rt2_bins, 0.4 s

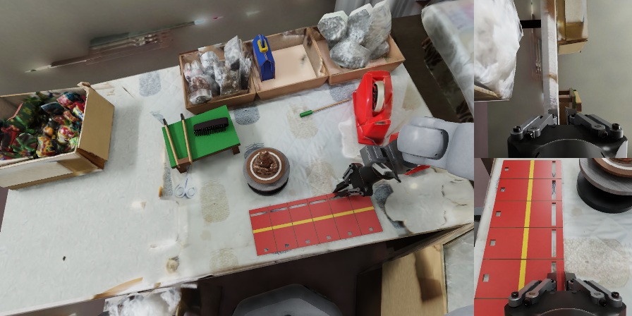R 352 -291 10, 7 49 -87, 99 -12 1, 12. L 168 234 3, 100 -6 -1, 1 0 100, 12. Camera 137 -56 851, 45 0 -89, -27 -95 -14

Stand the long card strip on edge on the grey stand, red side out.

0 122 145 128 127 129 129 255 128 128 128 128 128 128 224
